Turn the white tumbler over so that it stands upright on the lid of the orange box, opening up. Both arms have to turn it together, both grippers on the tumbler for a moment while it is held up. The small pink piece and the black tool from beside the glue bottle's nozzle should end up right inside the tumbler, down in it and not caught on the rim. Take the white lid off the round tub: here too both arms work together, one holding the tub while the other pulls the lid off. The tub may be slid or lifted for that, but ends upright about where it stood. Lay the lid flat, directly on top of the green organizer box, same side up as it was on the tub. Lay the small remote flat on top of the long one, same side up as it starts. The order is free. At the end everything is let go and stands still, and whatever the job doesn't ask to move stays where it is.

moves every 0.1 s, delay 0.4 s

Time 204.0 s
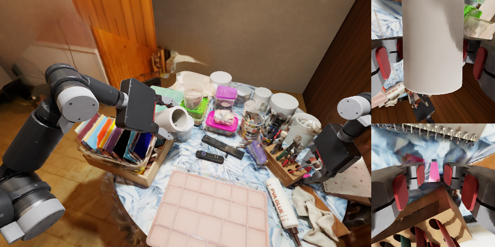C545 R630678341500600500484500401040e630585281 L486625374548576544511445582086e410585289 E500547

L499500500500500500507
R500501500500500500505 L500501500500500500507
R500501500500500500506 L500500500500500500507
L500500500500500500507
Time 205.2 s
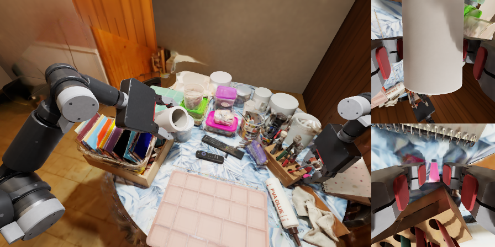C545 R630678341500600500483500401037e630585281 L486625374548576544511444582086e410585289 E500547

L499501500500500500507
R500500500500500500506 L500500500500500500507
L500500500500500500507
L500500500500500500507
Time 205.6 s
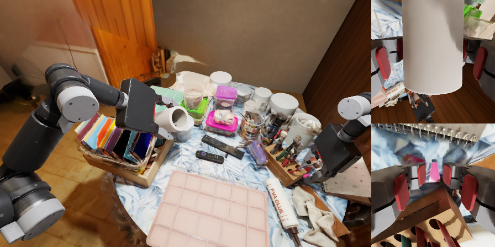C545 R630678341500600500483500401038e630585281 L486625374548576544511445582086e410585289 E500547

L500501500500500500507
R500501500500500500507 L500500500500500500507
R501501500 L500500500500500500507
R502501500 L500500500500500500507
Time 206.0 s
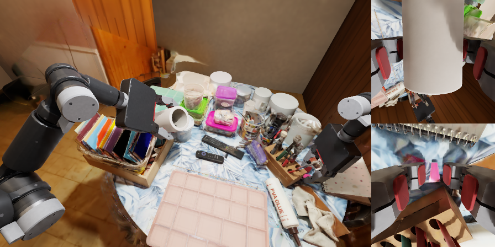C545 R630678341500600500483500401038e630585281 L486625374548576544511445582086e410585289 E500547

R501501500500500500495 L500501500500500500507
L500501500500500500507
R500500500500499500510 L500500500500500500507
L500500500500500500507
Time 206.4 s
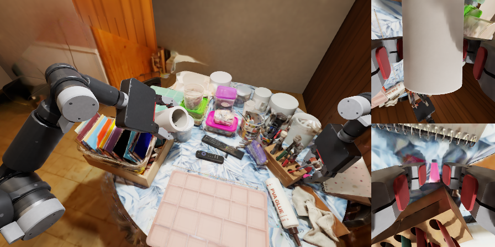C545 R630678341500600500483500401038e630585281 L486625374548576544511445582086e410585289 E500547

L500500500500500500507
R500501500500500499508 L500500500500500500507
L500500500500500500507
L499501500500500500507
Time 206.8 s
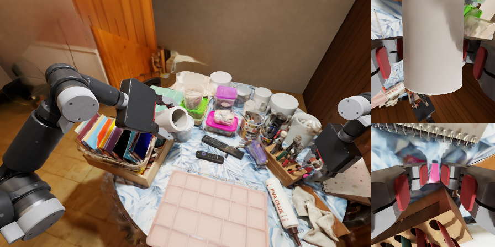C545 R630678341500600500484500401028e630585281 L486625374548576544511445582086e410585289 E500547

R500500500500500500505 L500501500500500500507
R500500500500500500505 L500500500500500500507
L500500500500500500507
L500500500500500500507
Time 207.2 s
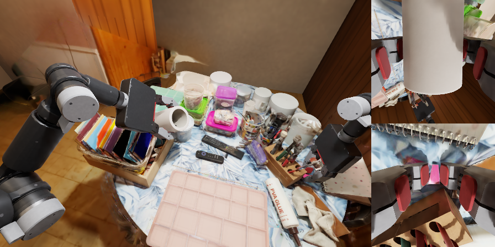C545 R631678341501600500483500401029e630585281 L486625374548576544511444582086e410585289 E500547

R500500500500500500507 L500500500500500500507
L500500500500500500507
L500501500500500500507
R500501500500500500505 L500500500500500500507
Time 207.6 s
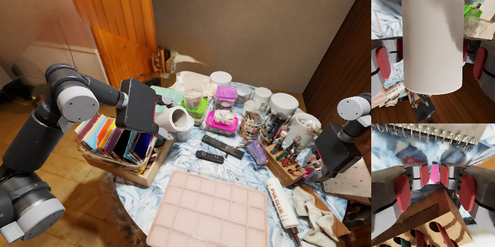C545 R631678341501600500483500401031e630585281 L486625374548576544511445582086e410585289 E500547

R500500501500500500506 L500500500500500500507
L499500500500500500507
L499501500500500500507
R500501500500500500508 L500501500500500500507
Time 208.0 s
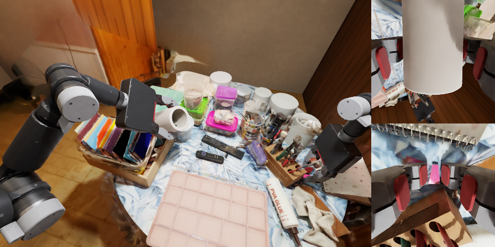C545 R631678341501600500483500401034e630585281 L486625374548576544511444582086e410585289 E500547

L500500499500500500507
L500500500500500500507
R500500500500500500506 L500500500500500500507
R500500500500500500506 L500500500500500500507
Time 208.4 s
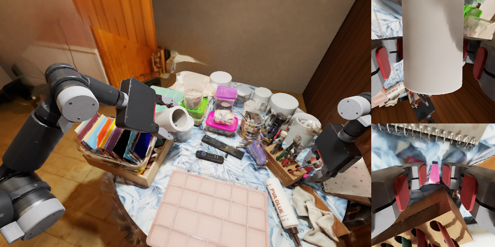C545 R631678341501600500483500401036e630585281 L486625374548576544511444582086e410585289 E500547

L500500500500500500507
L499501500500500500507
R500500500500500500508 L500500500500500500507
L500500500500500500507
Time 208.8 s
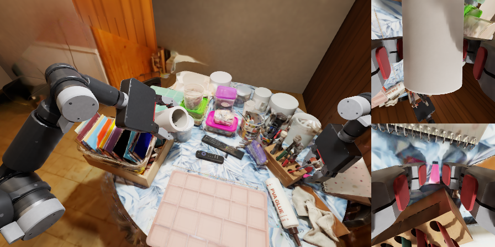C545 R631678341501600500483500401034e630585281 L486625374548576544511445582086e410585289 E500547

L500501500500500500507
L500500500500499500507
R500501500500500500507 L500500500500500500507
L500501500500500500507
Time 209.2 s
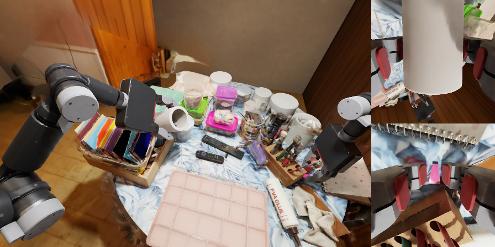C545 R631678341501600500483500401032e630585281 L486625374548576544511445582086e410585289 E500547

L499501500500499500507
R500500500500500500505 L500500500500500500507
R500500500500500500505 L500500500500500500507
L500500500500500500507
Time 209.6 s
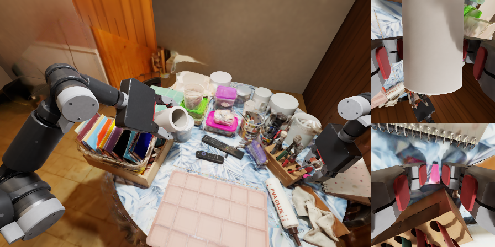C545 R631678341501600500483500401031e630585281 L486625374548576544511444582086e410585289 E500547

L500500500500500500507
R500500500500500500508 L500500500500500500507
L500500500500500500507
L500501500500500500507
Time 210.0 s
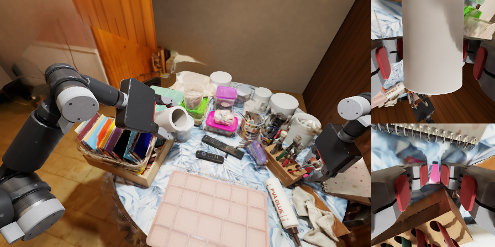C545 R631678341501600500483500401028e630585281 L486625374548576545511444582086e410585289 E500547

R500501500500500500507 L500500500500500500507
L500500500500500500507
R500501500500500500490 L500501500500500500507
R499501500500500500494 L500500500500500500507
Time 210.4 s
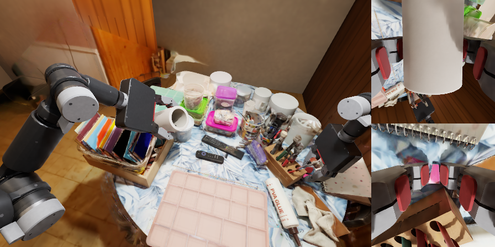C545 R631678341501600500483500401031e630585281 L486625374548576545511444582086e410585289 E500547

R500502500500500500496 L500500500500500500507
R500503500500500500494 L500500500500500500507
R500503500500500500505 L500500500500500500507
R500502500 L500501500500500500507
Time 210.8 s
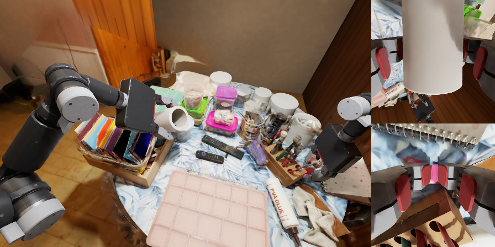C545 R631678341501600500483500401022e630585281 L486625374548576545511445583086e410585289 E500547

L500501500500500500507
R500501500 L500500500500500500507
R500497500 L500500500500500500507
R500493501 L500501500500500500507
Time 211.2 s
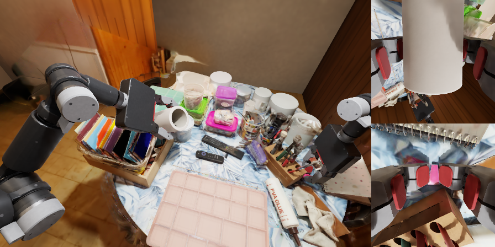C545 R631679341500600500483501401015e630585281 L486625374548576545511445583086e410585289 E500547

R500480501 L500500500500500500507
R500467500 L500500500500500500507
R500479501 L499500500500500500507
R500495502 L500500500500500500507
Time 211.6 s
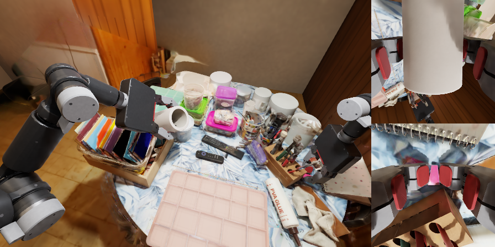C545 R631678341501600500483500401016e630585281 L486625374548576544511445583086e410585289 E500547

L500501500500500500507
L499501500500500500507
L500500500500500500507
L500500500500500500507
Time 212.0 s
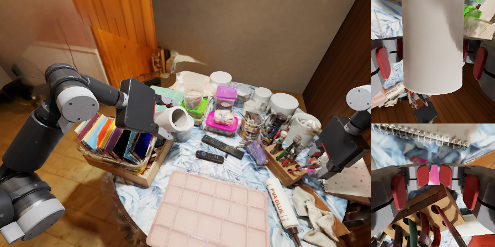C545 R631669341501600501484501401016e631581282 L486625374548576544511445583086e410585289 E500547

L500500500500500500507
R500492500 L500500500500500500507
R500484500 L500500500500500500507
R500468502 L500501500500500500507
R500455502 L500500500500500500507
R500442504 L500500500500500500507
R500433504 L500500500500500500507
R490438502502500504500 L500500500500500500507
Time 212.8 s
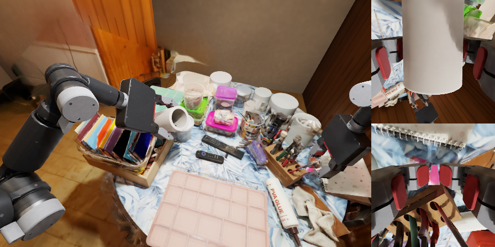C545 R631664340501600500483500401016e631579284 L486625374548576544511445582086e410585289 E500547

R480445500502500508500 L499501500500500500507
R466459495503501514500 L499501500500500500507
R453470491504501519500 L500500500500500500507
R444480489504500522500e496519498 L500500500500500500507
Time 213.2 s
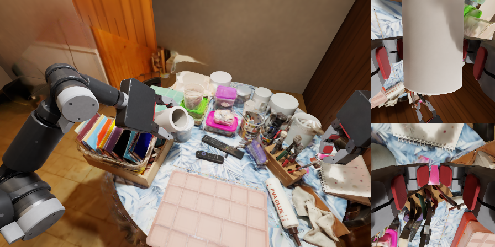C545 R630639341500600500483500401016e631566288 L486625374548576544511445582086e410585289 E500547

R438485489504501523500e490531499 L500500500500500500507
R434486494504503521500 L500500500500500500507
R437485500504504517500 L500500500500500500507
R437484509504506512500 L500500500500500500507
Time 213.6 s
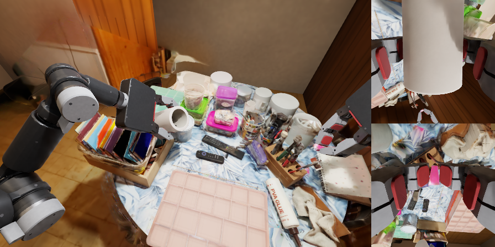C545 R613623337476597504482500402016e631561288 L486625374548576544511445582086e410585289 E500547

R436484515503508509500 L500500500500500500507
R435482517504508508500 L500500500500500500507
R435482518503508507500 L500500500500500500507
R435483518503508507500 L500501500500500500507
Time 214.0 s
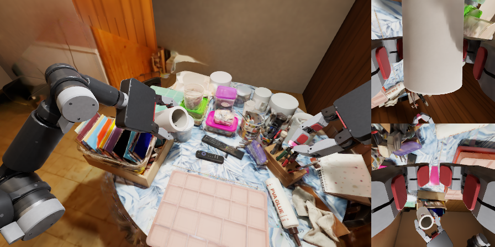C545 R586616335450586512476499403016e623573288 L486625374548576544511445582086e410585289 E500547

R434482518503508507500 L500500500500500500507
R435483517503508506500 L500500500500500500507
R435483516503508506500 L500500500500500500507
R435483516503508507500 L500500500500500500507
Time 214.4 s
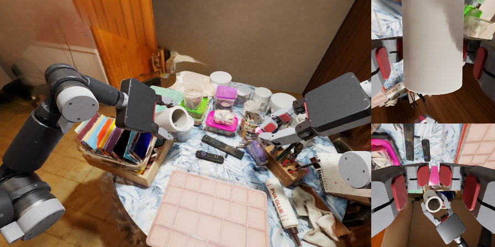C545 R558608343442578523463500407016e607579292 L486625374548576544511445582086e410585289 E500547

R435483517503508507500 L500501500500500500507
R442491517502507505500 L500500500500500500507
R447498516501505504500 L499500500500500500507
R460505513501503503500 L500500500500500500507
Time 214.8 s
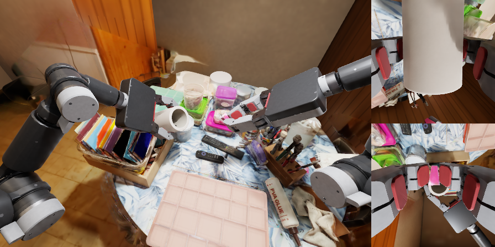C545 R530601352439571535451500413016e591582292 L486625374548576544511445582086e410585289 E500547

R472509511501502502500e501506498 L500500500500500500507
R483509507e510503502 L500500500500500500507
R494508504 L500500500500500500507
R498504502 L500500500500500500507
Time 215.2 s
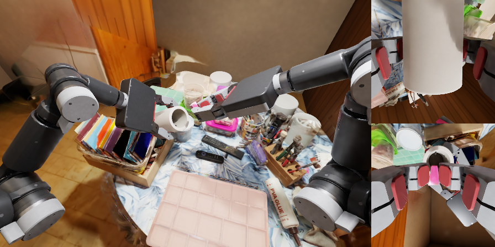C545 R506596359437565543442499418016e579584290 L486625374548576544511445582086e410585289 E500547

L500500500500500500507
L500500500500500500507
L500500500500500500507
R497504500502500503500 L500501500500500500507
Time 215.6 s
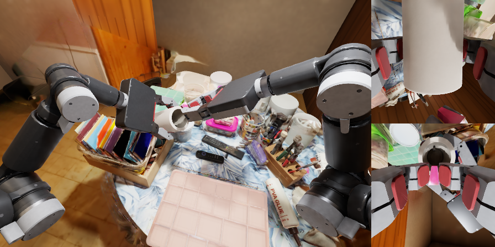C545 R500599362437564545441498419016e580586289 L486625374548576544511445582086e410585289 E500547

R494508501504500506500 L500501500500500500507
R490515502504499507500 L500500500500500500507
R486518504505500507500e513532480 L500500500500500500507
R488518505503500504500e511520488 L499500500500500500507
R490516505 L500500500500500500507
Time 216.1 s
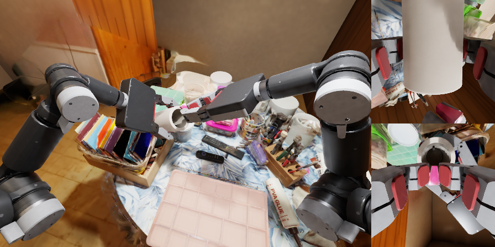C545 R499601363435561546441498419016e580589288 L486625374548576544511444582086e410585289 E500547

R493508505 L500500500500500500507
R496504503 L500500500500500500507
R498502501500500500515 L500500500500500500507
R499500500500500500515e505500501 L500500500500500500507
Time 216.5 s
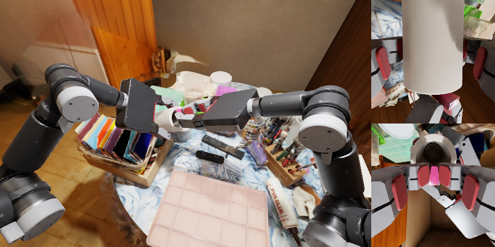C545 R493607365430553549442498419016e584599282 L486625374548576544511445582086e410585289 E500547

R500500500e505500502 L500500500500500500507
R501501500500500500506 L500500500500500500507
L500501500500500500507
L500500500500500500507
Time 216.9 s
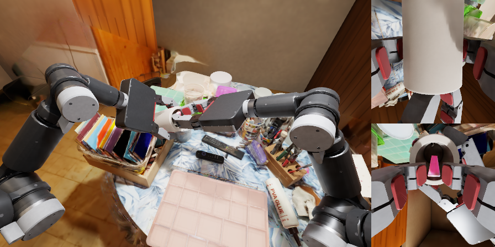C545 R492608366430553549442498419024e583600281 L486625374548576544511445582086e410585289 E500547

L500500500500500500507
R500500500500500500507 L500500500500500500507
L500500500500500500507
L499500500500500500507
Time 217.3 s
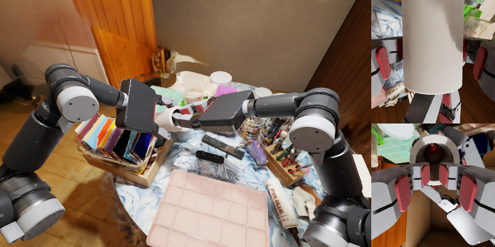C545 R492609366431553549442498419023e584600282 L486625374548576544511445582086e410585289 E500547

L500500500500500500507
R500500500500500500506 L500500500500500500507
L500500500500500500507
L500500500500500500507
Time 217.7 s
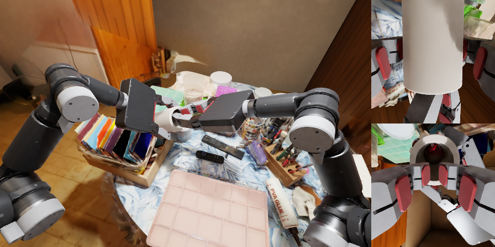C545 R492609366431553549442498419023e584600282 L486625374548576544511445582086e410585289 E500547

R500500500500500500505 L500500500500500500507
R500500500500500500506 L500500500500500500507
L500500500500500500507
L500500500500500500507
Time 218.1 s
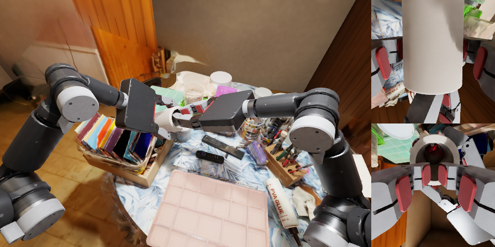C545 R492609366431553549442498419023e584600282 L486625374548576544511445582086e410585289 E500547

L500500500500500500507
R500500500500500500505 L500500500500500500507
L500501500500500500507
L500501500500500500507
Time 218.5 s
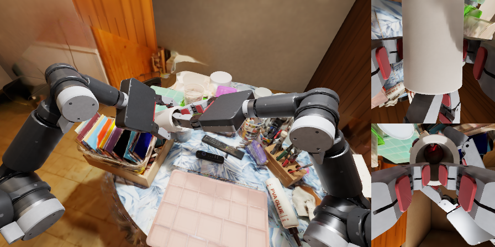C545 R492609366431553549442498419023e584600282 L486625374548576544511444582086e410585289 E500547

L500500500500500500507
R500500500500500500506 L500500500500500500507
L500500500500500500507
L499500500500500500507
